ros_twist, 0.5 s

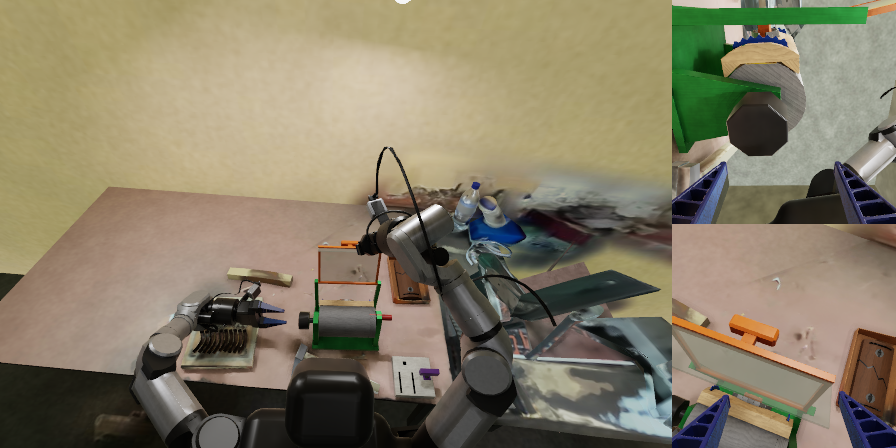R 486 -134 416, 63 22 -74, 37 -93 4, 75. L 405 137 126, -1 -100 0, 0 0 100, 76. Camera -91 -22 1077, 70 -1 -71, 2 -100 3

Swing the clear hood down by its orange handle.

right_twist: {linear: {x: 0.052, y: 0.081, z: -0.047}, angular: {x: 0.06, y: 0.02, z: -0.56}}
right_gripper: {position: 0.076}
left_twist: {linear: {x: 0.000, y: 0.000, z: 0.000}, angular: {x: 0.00, y: 0.00, z: 0.00}}
left_gripper: {position: 0.076}
